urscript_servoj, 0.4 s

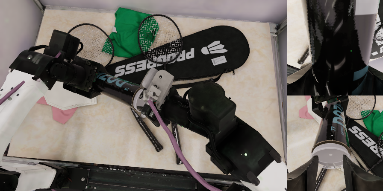R joints 45 77 75 -23 -20 -12, 259 15 309, 36 84 -40, 92 -38 2, 41. L joints -12 94 83 -62 9 -88, 339 173 176, 23 -22 -95, 93 -23 28, 62. Camera 149 3 776, 25 3 -97, 10 -99 -1
servoj([0.7773, 1.3463, 1.3128, -0.4046, -0.3470, -0.2010]) # right
rq_move(135) # right
servoj([-0.2091, 1.6404, 1.4449, -1.0814, 0.1642, -1.5342]) # left
rq_move(74) # left

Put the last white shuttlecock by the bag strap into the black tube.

servoj([0.7213, 1.2425, 1.2418, -0.3996, -0.4101, -0.1927]) # right
rq_move(100) # right
servoj([-0.1954, 1.6400, 1.4457, -1.0763, 0.1177, -1.5295]) # left
rq_move(195) # left
